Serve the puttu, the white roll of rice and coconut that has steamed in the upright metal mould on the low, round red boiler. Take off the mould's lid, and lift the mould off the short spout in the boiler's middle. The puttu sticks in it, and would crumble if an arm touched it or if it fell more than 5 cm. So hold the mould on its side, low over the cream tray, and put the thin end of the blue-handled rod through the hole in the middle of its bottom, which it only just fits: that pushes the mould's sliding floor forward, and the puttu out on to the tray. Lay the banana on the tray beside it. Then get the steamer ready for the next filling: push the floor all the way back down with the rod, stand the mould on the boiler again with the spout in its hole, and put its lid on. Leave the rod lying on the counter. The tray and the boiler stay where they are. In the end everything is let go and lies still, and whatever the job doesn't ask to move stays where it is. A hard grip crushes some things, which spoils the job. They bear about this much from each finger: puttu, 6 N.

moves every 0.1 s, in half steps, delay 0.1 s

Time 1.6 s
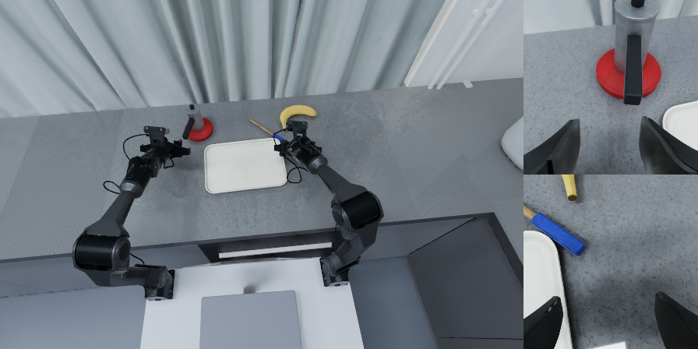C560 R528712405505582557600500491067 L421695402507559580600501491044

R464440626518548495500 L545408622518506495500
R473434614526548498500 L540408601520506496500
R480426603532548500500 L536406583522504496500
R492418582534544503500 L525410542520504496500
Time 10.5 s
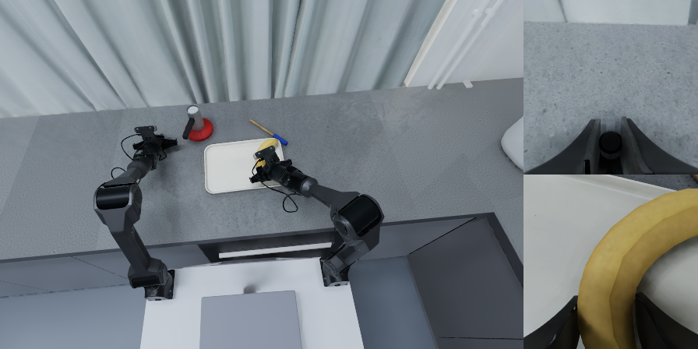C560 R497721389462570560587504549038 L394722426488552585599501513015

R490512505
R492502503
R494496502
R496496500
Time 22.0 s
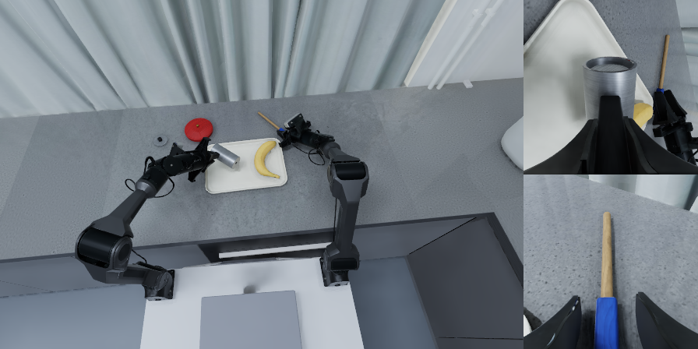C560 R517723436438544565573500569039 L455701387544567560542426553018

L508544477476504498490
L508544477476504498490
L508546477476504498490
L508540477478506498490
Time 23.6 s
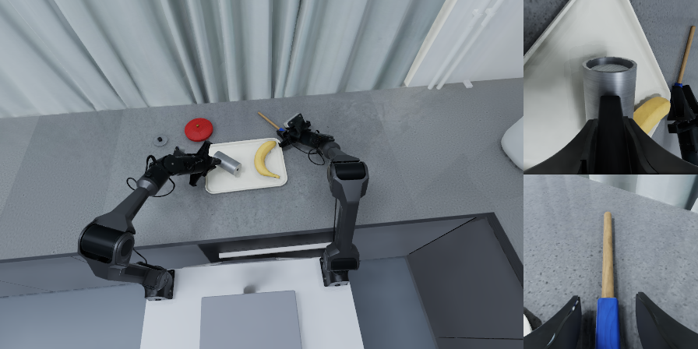C560 R516723436438544565573500569039 L456706384546572552541431560018

R500504500500500500461
R500504500500500500477
R500504500500500500485
R500496500500500500485
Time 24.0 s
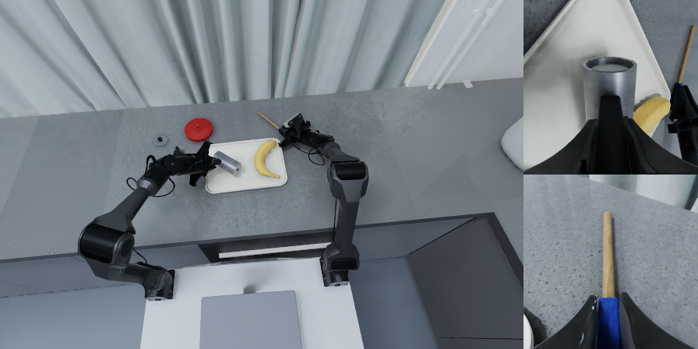C560 R516723436438544565573500569015 L456706384546572552541431560018

R500488500500500500485
R500472500
R500458498
R501428492
R501404488
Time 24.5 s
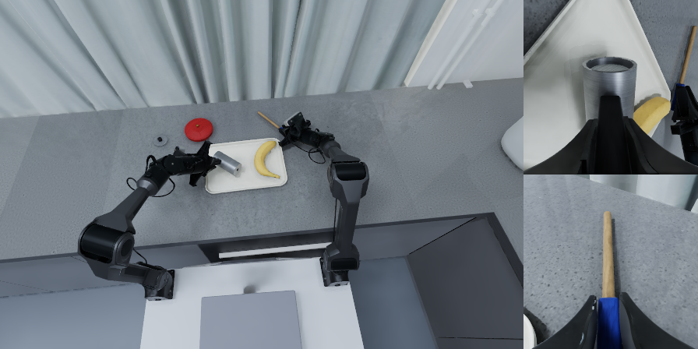C560 R516721436438545564572501569015 L456706384546572552541431560018

R498418442502498502490
R496442395498496502490
R493474359496492500490
R492494345494490500490
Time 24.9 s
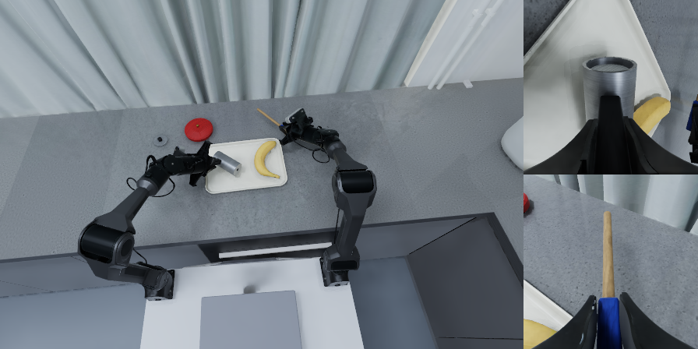C560 R516709425437545563571502570015 L456706384546572552541431560018

R490502343498490502490
R488506343500490502490
R486510342502490502490
R486514342502490504490
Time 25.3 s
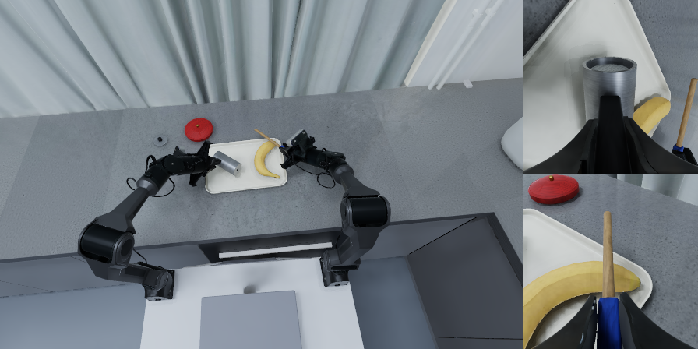C560 R515706399434545560568501574015 L456706384546572552541431560018

R486528344502490504490
R485538346502488504490
R479550358500486504490
R474556370498486504490
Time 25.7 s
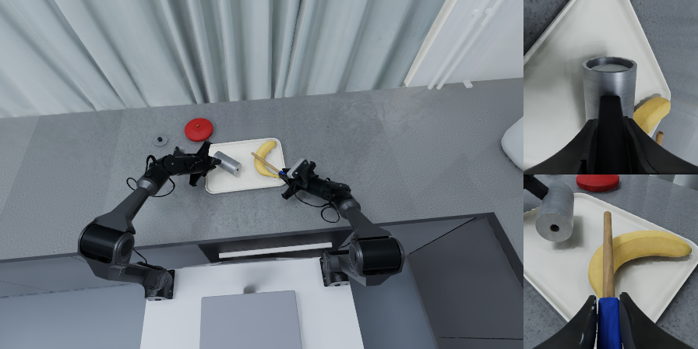C560 R513708372431542558564497577015 L456706384546572552541431560018

R464544425496490504490
R460530477494494504490
R473522506492500501490
R489526509490502501490
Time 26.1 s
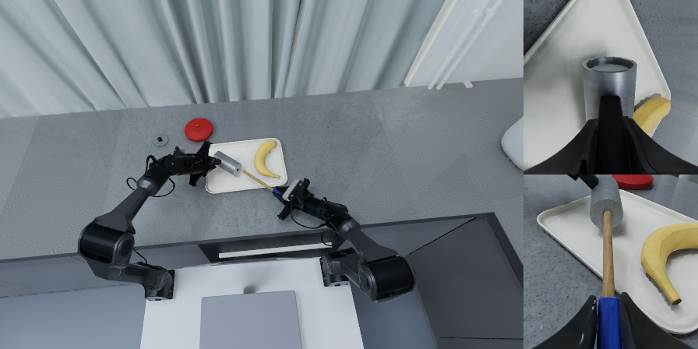C560 R508711360426539555558496581015 L456706384546572552541431560018

R496526506490500499490
R496524502490498499490
R496524502490498499490
R496524502490498499490
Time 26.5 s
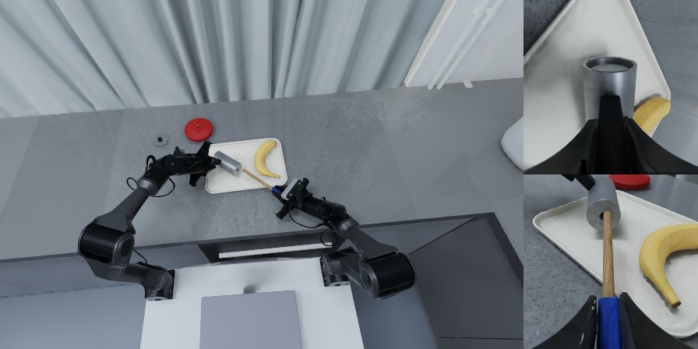C560 R507711361427540556560496580015 L456706384546572552541431560018

R496518500492498499490
R496508500
R496502500
hold
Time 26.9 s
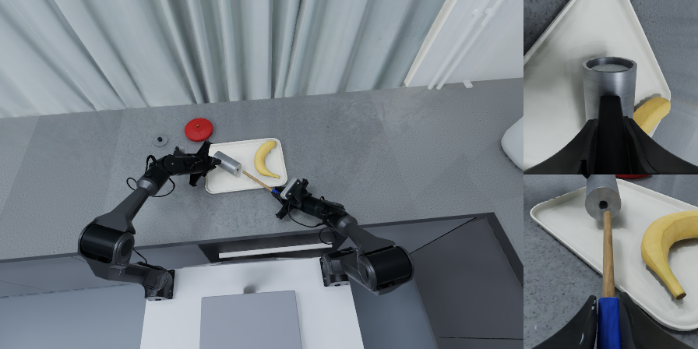C560 R507714361428542554560499580015 L456706384546572552541431560018

R496498498
R498498498
hold
hold
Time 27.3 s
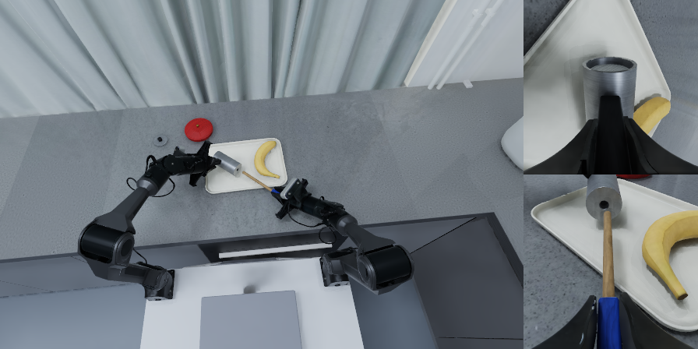C560 R507714361427542554559499581015 L456706384546572552541431560018

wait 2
L508502499
L514502497500504500490
L518502497
L518500497500506500490
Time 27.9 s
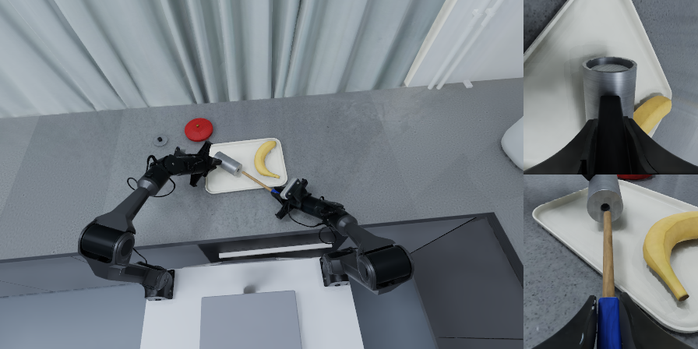C560 R507714361427542554559500581015 L457706384546573551542432560018

L520496496
L520494496502506500490
L520492496502506500490
L516492497
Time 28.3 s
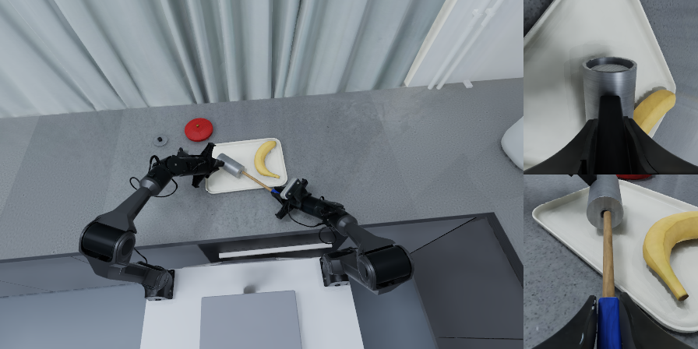C560 R507714361427542554559499581015 L459707383547573549543432559018

L514492497
L514492497502504500490
L514492497
L516492497504506500490
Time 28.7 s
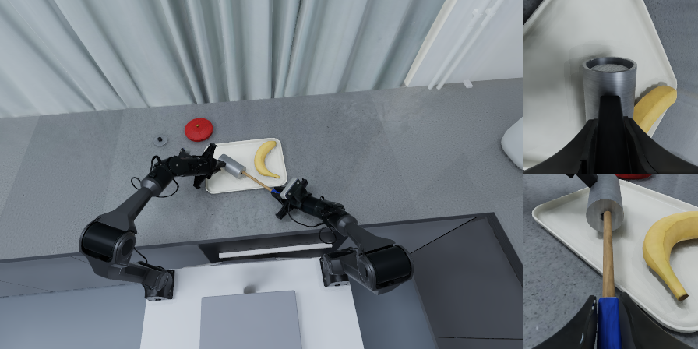C560 R507714361427542554559499581015 L460707382548573549544432559018

L516492497504506500490
L514492497504506500490
L514492497
L514492497
L514492497
